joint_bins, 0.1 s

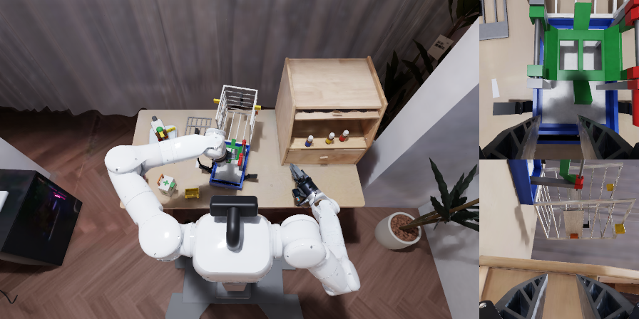R joints -114 -54 95 -89 -73 -31 -29, 421 -273 114, 84 53 -2, -3 9 100, 27. L joints -2 -52 11 -108 -156 26 70, 425 67 171, 27 -5 -96, -16 -99 1, 32. Camera -173 -10 1274, 48 -1 -88, 1 -100 1

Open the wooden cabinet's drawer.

130 130 132 139 128 130 124 80 128 128 128 128 128 128 128 97
